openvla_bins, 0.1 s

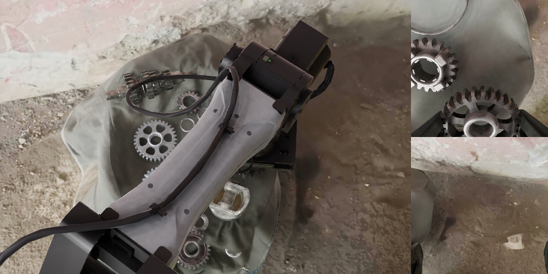R 329 -158 533, -16 -18 97, 94 -32 10, 98. L 60 24 757, 0 31 95, 100 8 -3, 57. Camera 764, 0 -30 -95

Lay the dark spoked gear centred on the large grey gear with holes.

128 128 128 128 128 128 255 109 122 128 131 131 136 120
